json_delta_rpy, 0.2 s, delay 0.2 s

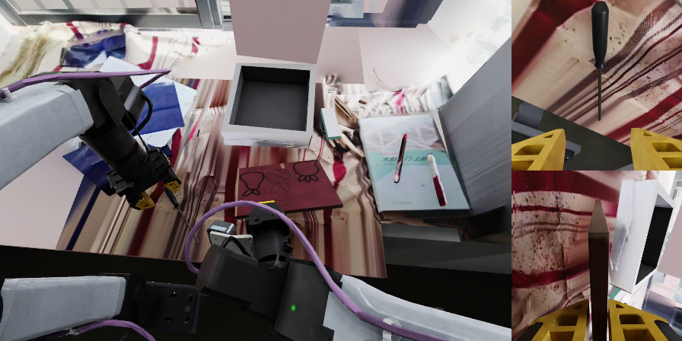R 178 6 108, 79 14 -60, 58 13 80, 8. L 201 217 96, -20 -16 -97, 64 -77 0, 40. Camera 54 -5 571, 41 7 -91, 8 -100 -4

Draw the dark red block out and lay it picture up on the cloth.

{"right": {"position": {"x": -0.2, "y": 0.6, "z": -5.2}, "rotation": {"roll": 0.1, "pitch": 0.3, "yaw": -0.1}, "grip": 0.00}, "left": {"grip": 0.43}}
